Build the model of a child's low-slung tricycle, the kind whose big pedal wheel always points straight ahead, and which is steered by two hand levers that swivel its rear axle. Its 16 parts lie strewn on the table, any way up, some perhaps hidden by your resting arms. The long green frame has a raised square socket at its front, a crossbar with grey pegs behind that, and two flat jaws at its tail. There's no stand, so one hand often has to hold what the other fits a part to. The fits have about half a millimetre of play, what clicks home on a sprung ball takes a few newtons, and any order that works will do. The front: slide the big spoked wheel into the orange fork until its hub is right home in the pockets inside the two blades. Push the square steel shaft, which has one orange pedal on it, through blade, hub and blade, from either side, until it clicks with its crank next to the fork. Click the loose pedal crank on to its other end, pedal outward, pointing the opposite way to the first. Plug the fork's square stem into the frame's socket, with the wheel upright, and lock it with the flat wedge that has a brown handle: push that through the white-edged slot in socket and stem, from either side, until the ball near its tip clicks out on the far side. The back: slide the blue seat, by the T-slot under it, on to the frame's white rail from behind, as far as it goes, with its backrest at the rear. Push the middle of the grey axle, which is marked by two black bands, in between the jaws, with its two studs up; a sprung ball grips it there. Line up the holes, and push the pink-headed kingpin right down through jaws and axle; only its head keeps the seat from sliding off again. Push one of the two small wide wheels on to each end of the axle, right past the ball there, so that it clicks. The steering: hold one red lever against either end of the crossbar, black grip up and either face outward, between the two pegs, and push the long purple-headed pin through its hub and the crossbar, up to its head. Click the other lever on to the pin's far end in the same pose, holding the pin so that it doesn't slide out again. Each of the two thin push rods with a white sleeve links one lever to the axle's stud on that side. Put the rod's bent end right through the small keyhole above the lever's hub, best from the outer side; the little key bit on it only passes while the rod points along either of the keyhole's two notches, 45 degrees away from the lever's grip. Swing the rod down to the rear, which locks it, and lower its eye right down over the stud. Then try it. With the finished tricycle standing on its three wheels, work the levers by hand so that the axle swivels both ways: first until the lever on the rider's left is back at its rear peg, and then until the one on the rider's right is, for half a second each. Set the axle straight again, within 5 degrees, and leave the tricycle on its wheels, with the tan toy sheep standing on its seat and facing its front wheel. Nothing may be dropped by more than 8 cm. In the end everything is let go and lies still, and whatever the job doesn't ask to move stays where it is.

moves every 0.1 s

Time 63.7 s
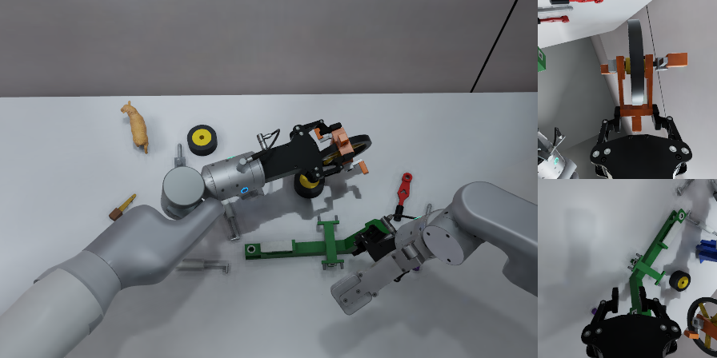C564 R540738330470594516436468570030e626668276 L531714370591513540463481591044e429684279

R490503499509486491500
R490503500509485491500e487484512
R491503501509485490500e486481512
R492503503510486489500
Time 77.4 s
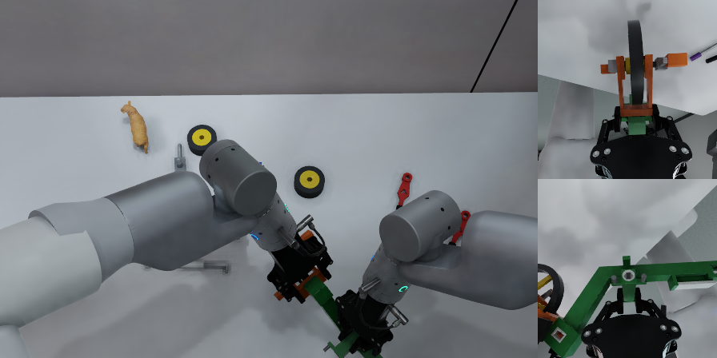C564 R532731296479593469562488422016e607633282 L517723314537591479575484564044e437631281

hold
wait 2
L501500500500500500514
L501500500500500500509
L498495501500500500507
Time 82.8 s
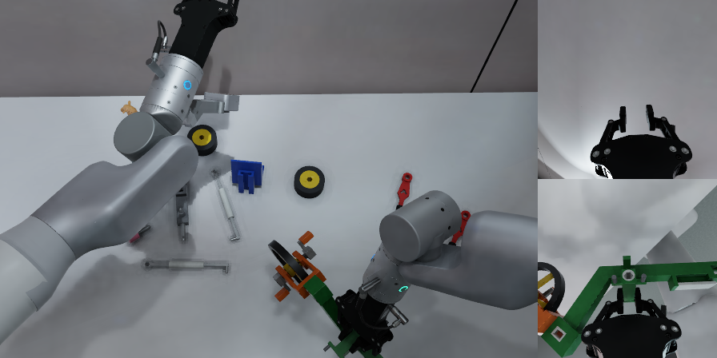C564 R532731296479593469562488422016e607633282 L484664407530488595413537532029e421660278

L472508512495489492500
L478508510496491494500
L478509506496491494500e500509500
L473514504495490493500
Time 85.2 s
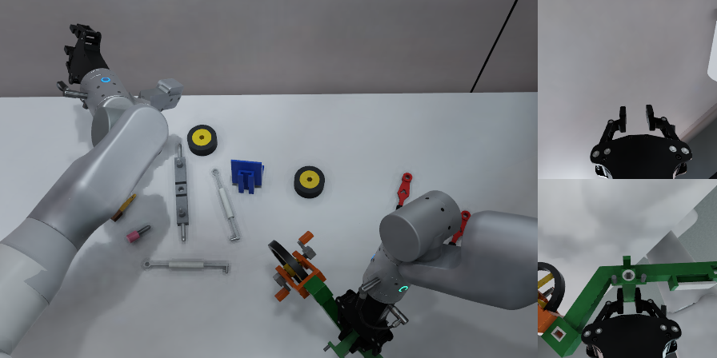C564 R532731296479593469562488422016e607633282 L423698406453534582463576447029e423669279

L481523489494490492500
L485518492495493494500
L485518491495492493500
L482523487494490491500
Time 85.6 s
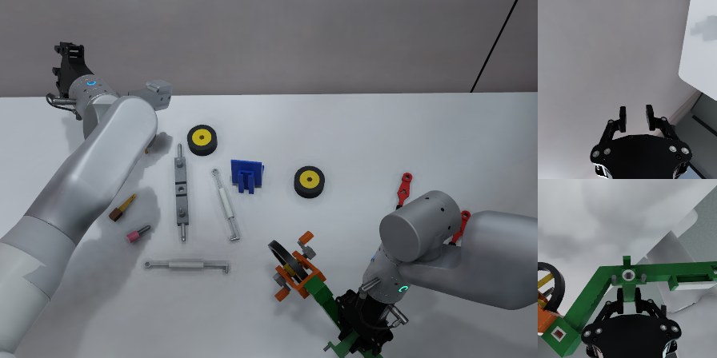C564 R532731296479593469562488422016e607633282 L416706401447546572480575437029e424670280

L487518491496493494500
L492519488495492493500
L494526481493489489500
L496528478492489488500
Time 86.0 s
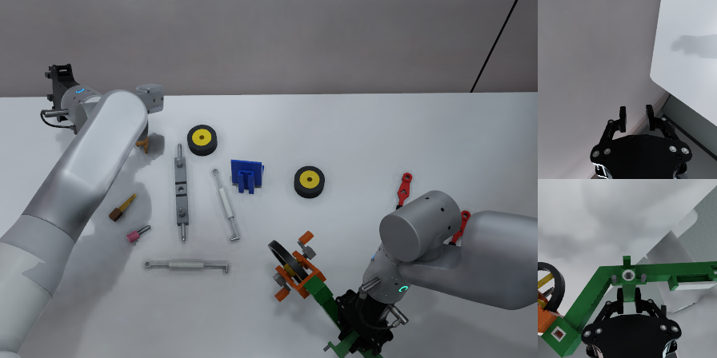C564 R532731296479593469562488422016e607633282 L412714396445557561497572431029e424671280

L498528477492489488500
L499527477492489488500
L499527477493489488500
L499516487496493493500
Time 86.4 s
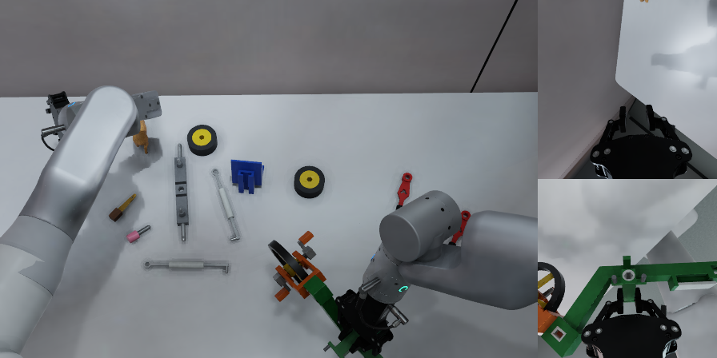C564 R532731296479593469562488422016e607633282 L411726385448573544523562425029e425673280

L498515489496495494500
L499517486495494493500
L498517486495493493500
L499511491497496496500
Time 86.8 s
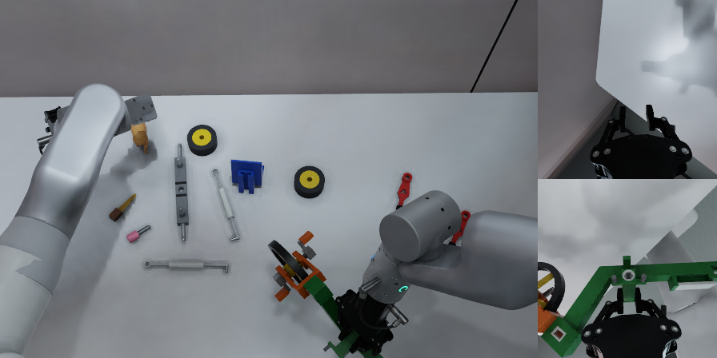C564 R532731296479593469562488422016e607633282 L411732380452580536535554424029e425673280

L501508493498497496500
L502509492497497496500
L500508493497496497500e500494502
L500507494498497497500e500493502
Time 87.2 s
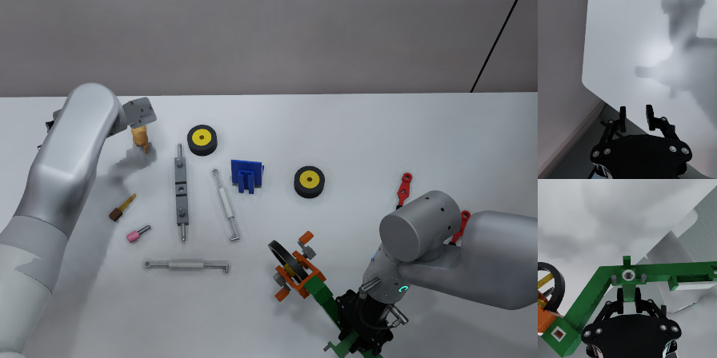C564 R532731296479593469562488422016e607633282 L412736377456585530543549424029e425673280

L500502497499498498500
L499503496499498498500
L499505495498498498500
L500505495498498498500
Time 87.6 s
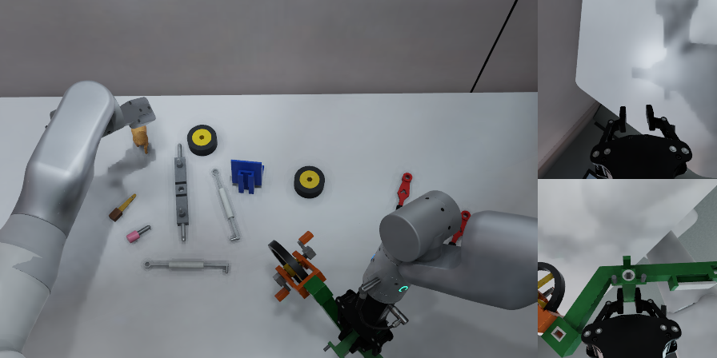C564 R532731296479593469562488422016e607633282 L412737375458587527547546425029e425672280

L499503497
hold
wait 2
L508507491497496494500
L516513483494492488500
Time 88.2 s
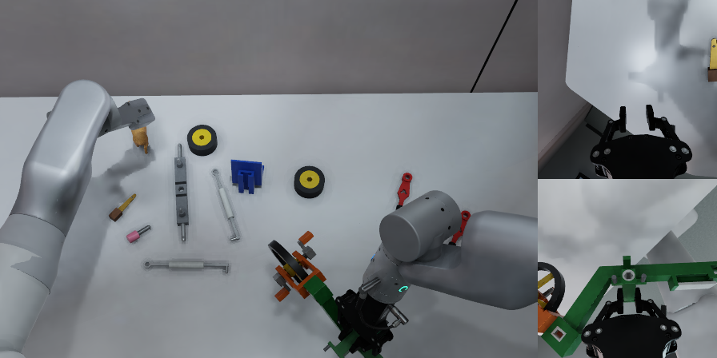C564 R532731296479593469562488422016e607633282 L414740372463590522554540426029e425673280

L519514482494490486500
L520514482494490486500
L520514481494490486500e500495501
L518512483494491487500e499494501
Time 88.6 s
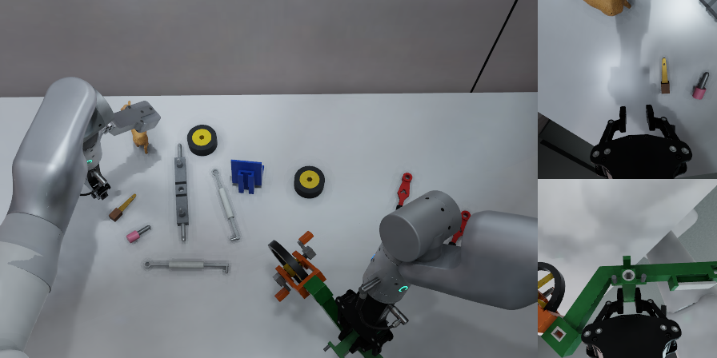C564 R532731296479593469562488422016e607633282 L424746364482598509571519432029e426673281

L506505490496495494500
L505504492497495494500
L508506491497495493500
L507506492497496494500
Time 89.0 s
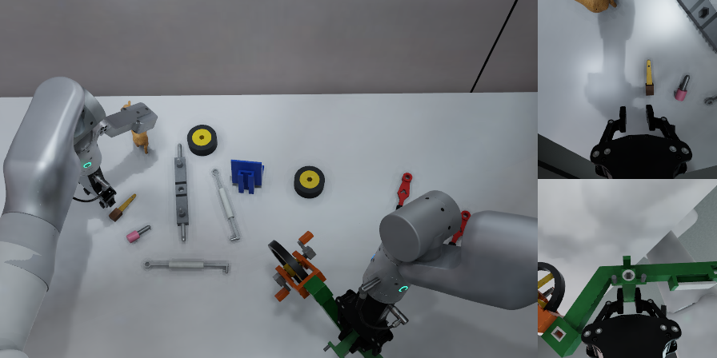C564 R532731296479593469562488422016e607633282 L428748360492600503577509437029e426672281

L506506493498497495500e498493500
L504504494498497496500e497491500
L496500496
L499500498499498499500
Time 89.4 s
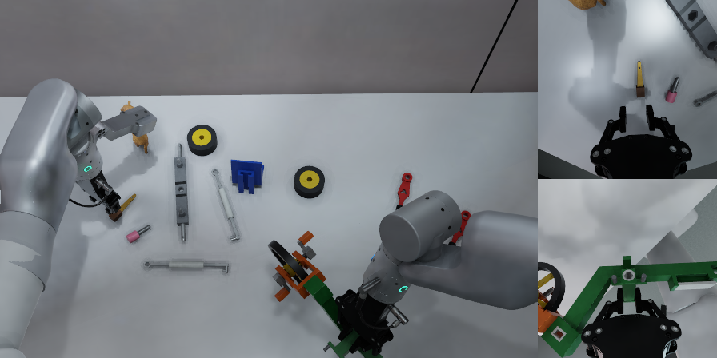C564 R532731296479593469562488422016e607633282 L430749358497600501579503439029e425671281

L503503496499498498500
L503503495499497497500
L503503496499498497500e498493500
L500502498e499491501
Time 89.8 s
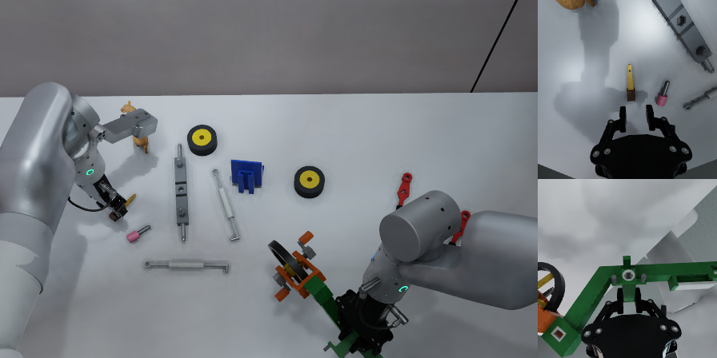C564 R532731296479593469562488422016e607633282 L432751356502600499581498442029e425670280

L494499500
L497498501
L498499501
hold
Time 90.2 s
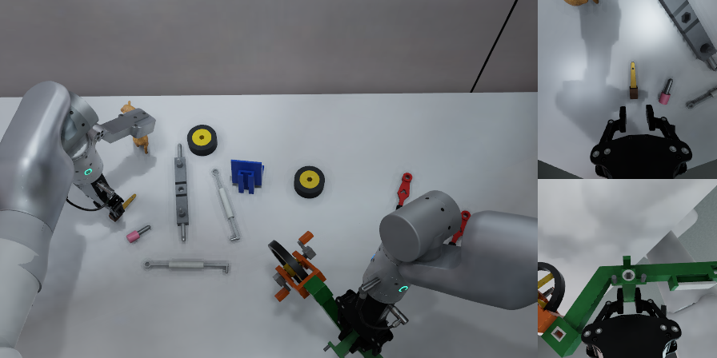C564 R532731296479593469562488422016e607633282 L431751357501600499581498442029e425669281

hold
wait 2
L500509500
L501518499
L503524498499501499500
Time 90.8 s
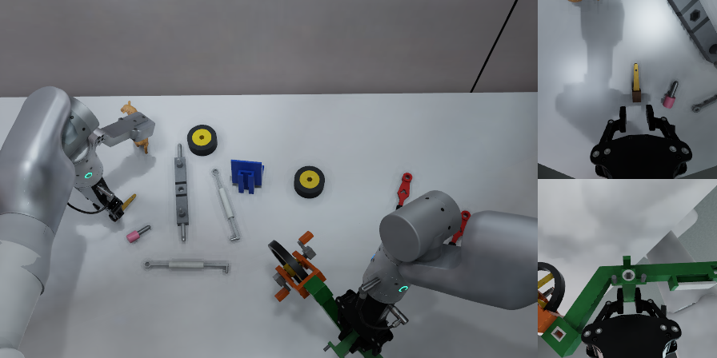C564 R532731296479593469562488422016e607633282 L431754357500600500581499442029e425671281

L504525498
L502519498
L502513498
L502507500500501500478e502497502
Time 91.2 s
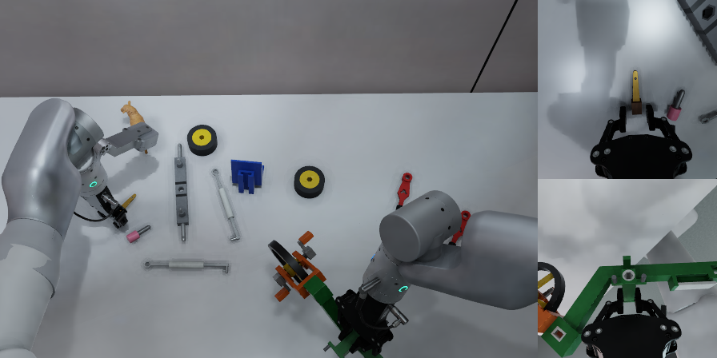C564 R532731296479593469562488422016e607633282 L431761356502600499581498441025e427674281

L502505500500501500478e501495502
L499501500500501501481
L500500500500500500488
L500500500500500500488
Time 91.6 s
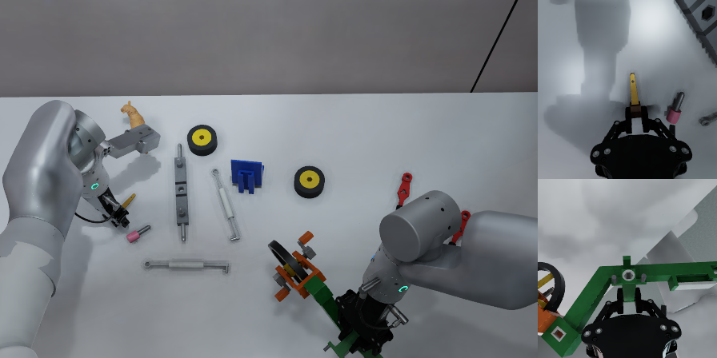C564 R532731296479593469562488422016e607633282 L431762356502600499580498441014e428673282

L500500500500500500488
hold
L500496500
L500491500
L500484500
L499480501
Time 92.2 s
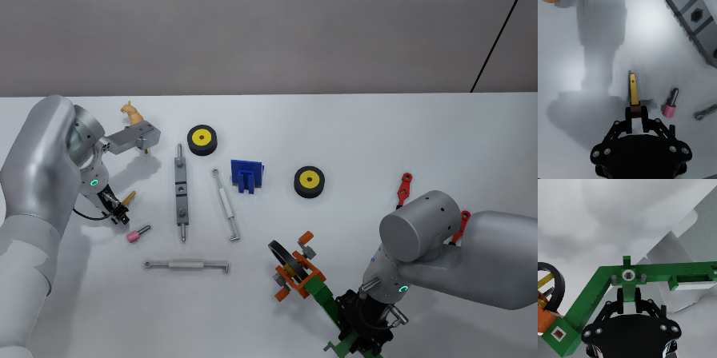C564 R532731296479593469562488422016e607633282 L432758356502600499580498440014e427671281

L498482501
L498486501
L498493500
L499498500e499493500
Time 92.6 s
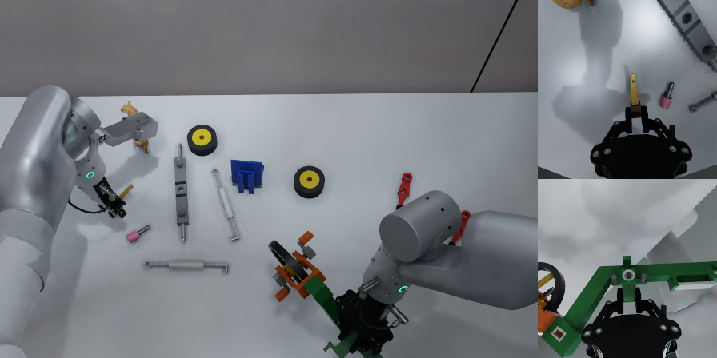C564 R532731296479593469562488422016e607633282 L432754357502600499580498440013e426668281

Le499494500
L497499500
hold
hold
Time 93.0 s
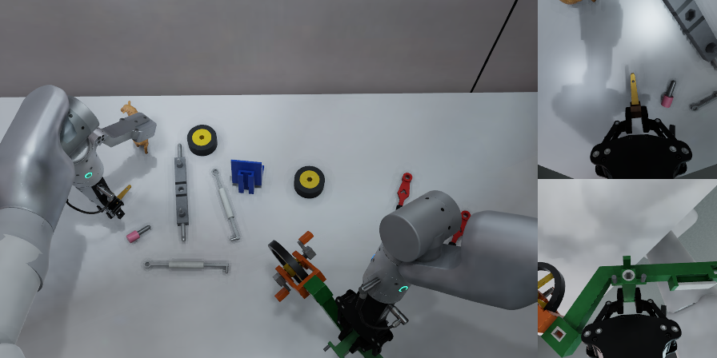C564 R532731296479593469562488422016e607633282 L431753357501600499580498441013e426667281

hold
hold
hold
hold
R497500503503502501490 L508495495501503499490
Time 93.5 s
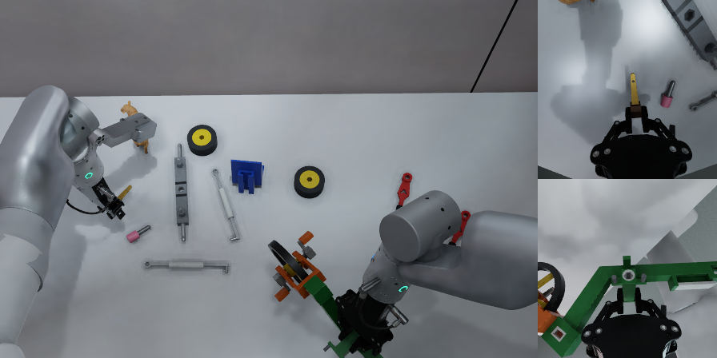C564 R532731296479593470561489422016e607632282 L432753356502600499580498440013e425667281

R495500507506503502490 L515491490502505497490
R494498511509503502490 L520486485502506495490
R492498514511503502490 L521483483502507495490
R491498513511503503490 L524482483502508495490
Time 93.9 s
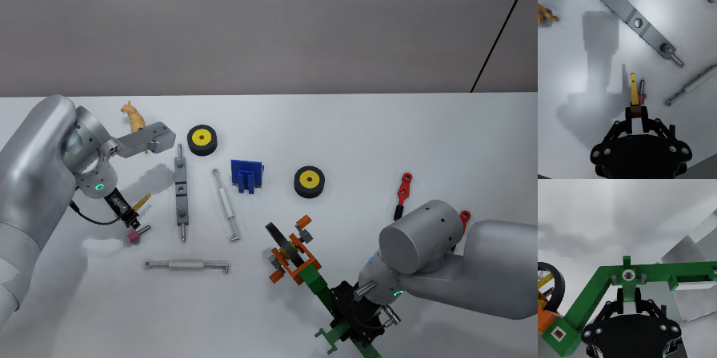C564 R528731301475595484558501418016e608631281 L442748350508600501573495432013e417664275

R492498512511504503490 L524482483503508495490
R492498513511504503490 L524483482503509495490e485487486
R492498514511504503490 L524482481502509494490e487486487
R495498508507502502490 L511488490502505498490
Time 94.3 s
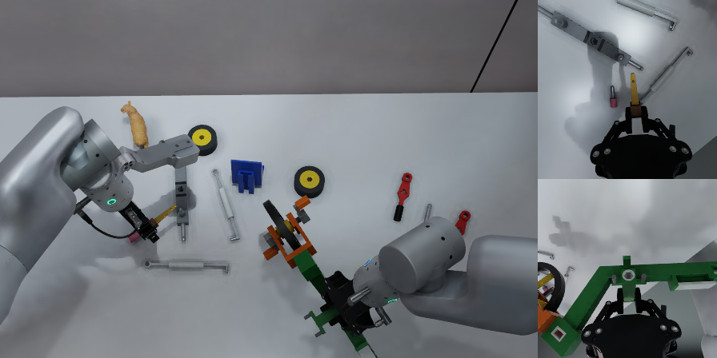C564 R525731307471596500553516417016e609630280 L452742343515599503563492423013e412660270

R495498507507502502490e499494497 L513489490502504497490
R493498513510504503490e498494498 L521486484502507495490
R493499514511504502490 L525482482502509495490
R495500505506501501490 L514488490502505497490
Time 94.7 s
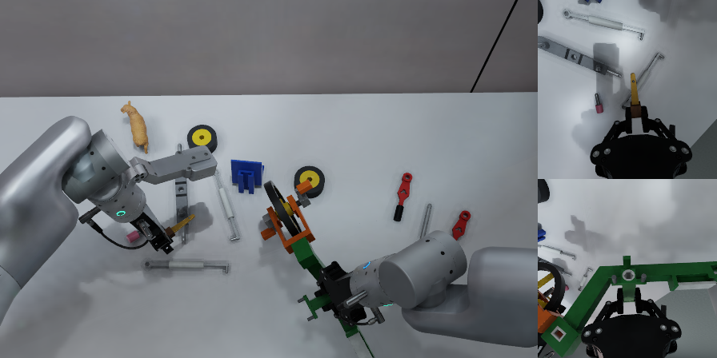C564 R523730312468594514547528417016e609629279 L460737337521598503555491417013e409659267

R493500505506501501490 L515489490502504496490
R491500511510503502490 L520486485502507495490e494491492
R490500511511503503490 L525483482502509495490e495489493
R494500503506501502490 L512488491502505498490
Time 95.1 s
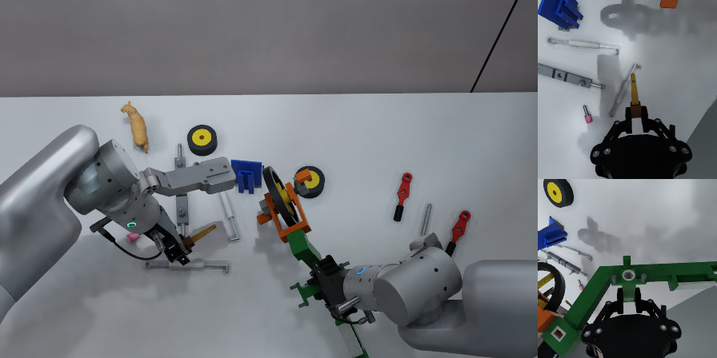C564 R520730316466590527543540419016e609630280 L469731332528596503546490412013e407657265

R496500501503500501490e495497501 L514489491502505497490
R496500505504501501490e494496501 L521486486502507495490
R496500506505501500490 L526482482503508494490
R497500502503500500490 L514489489502504497490
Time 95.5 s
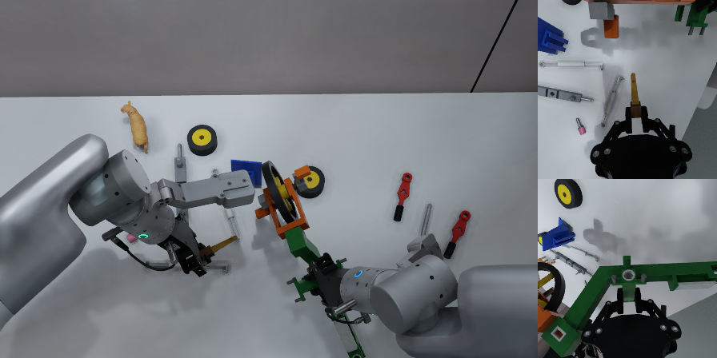C564 R519730318466588532541545421016e607630280 L477726326534594503537490408013e406656263

R498500499 L515489490502505497490e499492497
L519487488502506496490e499491498
L519486487502507496490
L514489491502505497490
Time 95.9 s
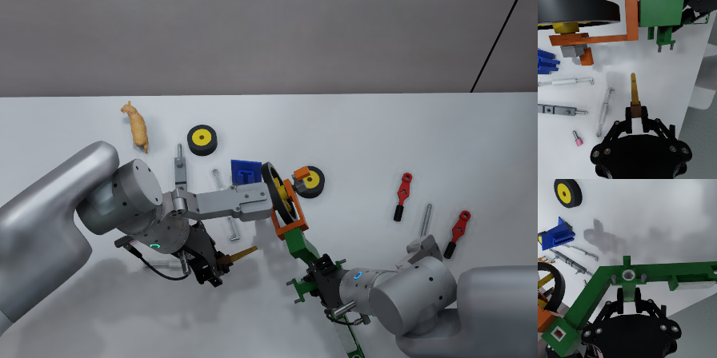C564 R519730318465588532541545421016e607630280 L485722321539592502528490405013e406654262

L512491495501503498490
L512492498
L511494499501502499490
R499500500 L509495499
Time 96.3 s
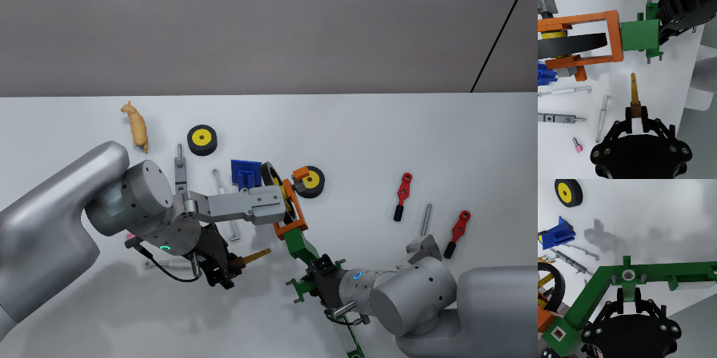C564 R519730318465588532541545421016e607630280 L489719320541591501525490404013e407653263

L507496499
L507496499501501499490
L507497500e503491503
L506497502e505490504
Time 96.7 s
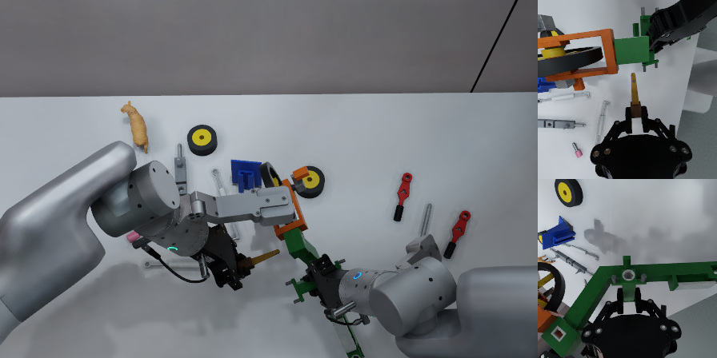C564 R519730318465588532541545421016e607630280 L492718319542591501524491403013e407652264

L504497503
L503498503
hold
hold
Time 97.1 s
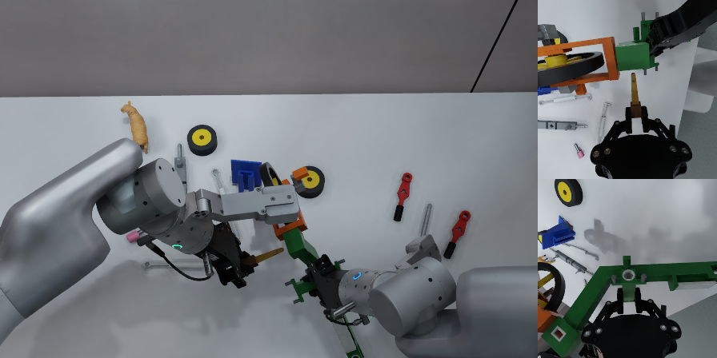C564 R518730318465588532541545421016e607630280 L493717320542591502524491403013e408651265

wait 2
L500499501
L501498501500499500490
L502497501500499499490
L503498501
L503499501
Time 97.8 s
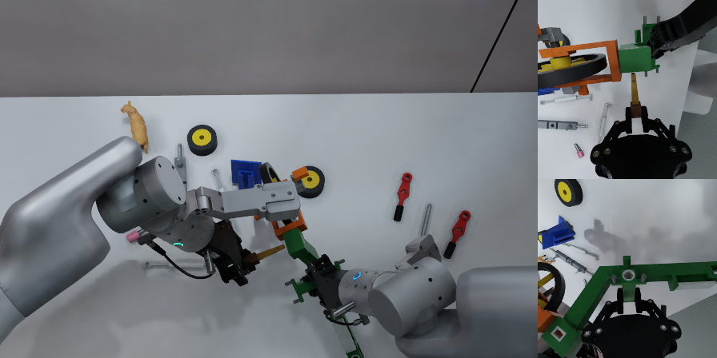C564 R518730318465588532541545421016e607630280 L494717320542591502525491403013e409650265

L504499501e503491501
L504499501e503489501
L502498502
L503498502
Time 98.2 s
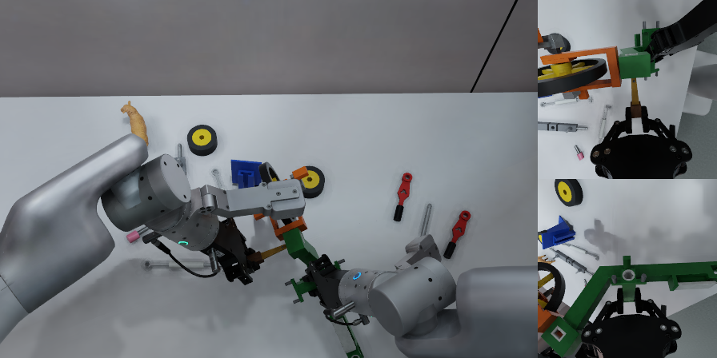C564 R518730318465588532541545421016e607630280 L496716321542591502525491404013e410648266

L502499501
L501499501
hold
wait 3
L503499501
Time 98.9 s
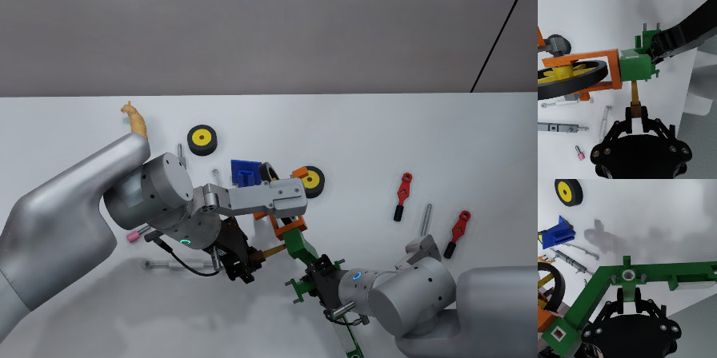C564 R518730318465588532541545421016e607630280 L496716321542591502525491404013e410648267

L506498502
L509497503
L511496503
L512496503
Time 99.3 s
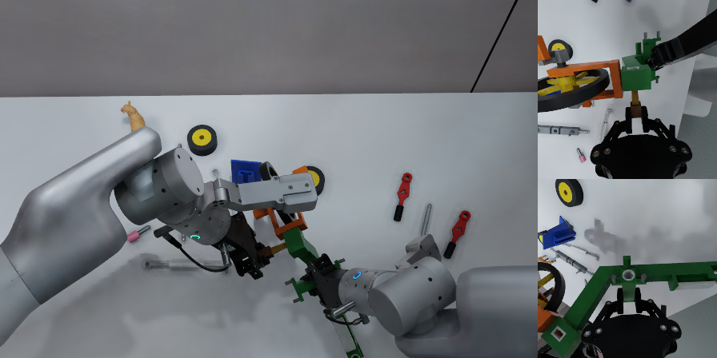C564 R518730318465588532541545421016e607630280 L499715322542591502525491404013e413647269

L510497503e508490505
L508497502e506489503
L506497502
L507497501
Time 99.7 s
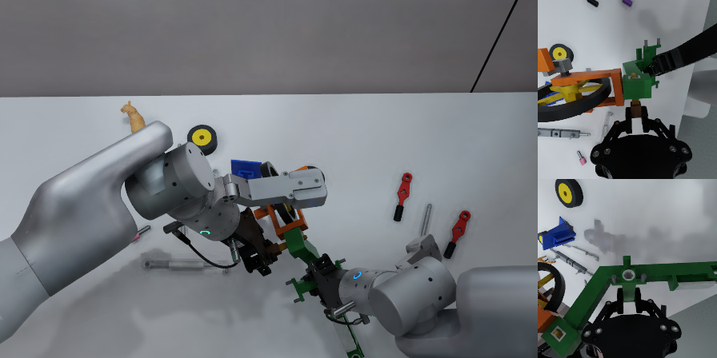C564 R519730318465588532541545421016e607630280 L502714323542591502525491404013e415644271

L507497501
L507497501
L505498501e503492500
L502499500e502492499
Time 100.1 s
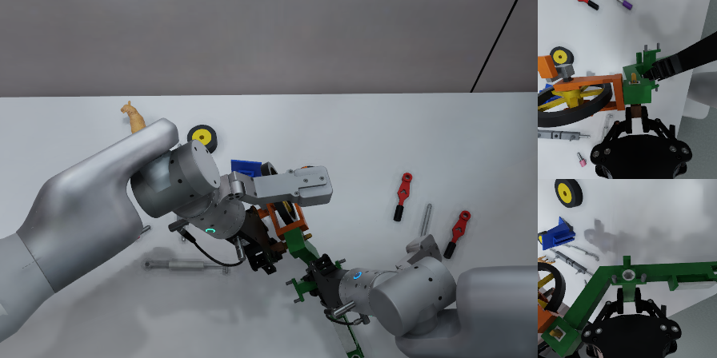C564 R519730318465588532541545421016e607630280 L503714323542591502525490404013e416643272

L500499500
L499499499
hold
hold
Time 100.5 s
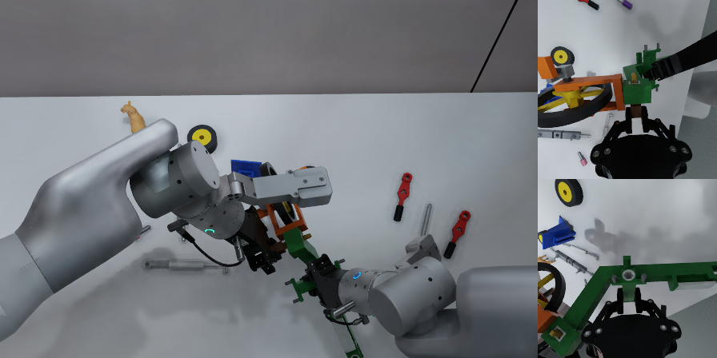C564 R518730318465588532541545421016e607630280 L503713323542591502525491404013e416642271

hold
hold
L500499500501500500514
L500499500500500500509
L498495500500500500506
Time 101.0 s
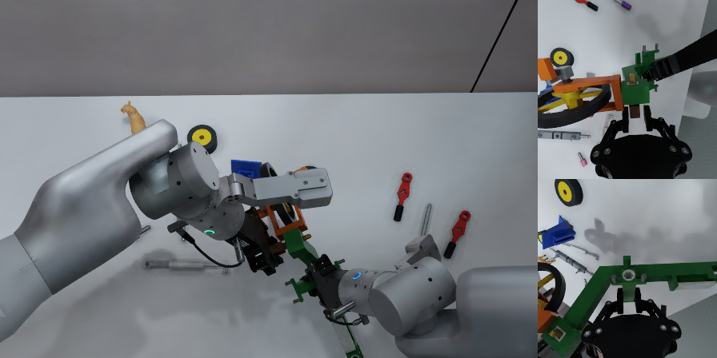C564 R518730318465588532541545421016e607630280 L503713323542591502524491403022e416642271

L495492501
L491483501
L487477501e496482489
R513501501 L481479506503496499540e490487483
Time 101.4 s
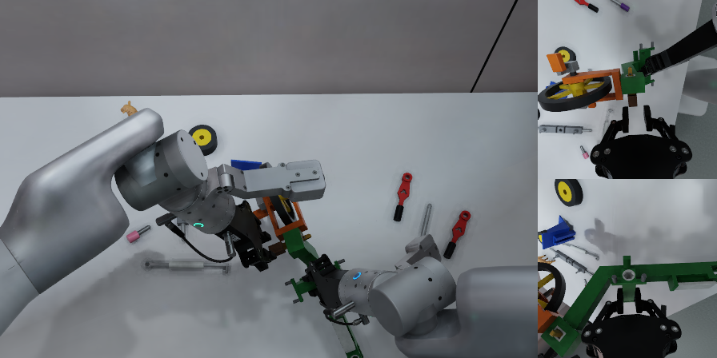C564 R519730318465588532542545421016e608630280 L500706323543590503525491403028e414639267

R525501501 L475484510505493497540
R532500501 L470496513507490495535
R530498501 L467504516509487494516
R521499501 L477506509505491495506
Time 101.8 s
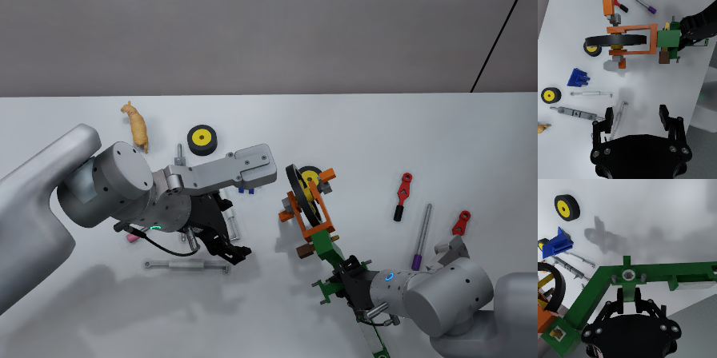C564 R529730318465588532542545421016e615629275 L489704329547586518537499407068e405642257

R509499502 L480508510505490495500
R503499501 L478512516509487494500
R502499501 L477516516509485492500
R502499501 L480518515508485492500
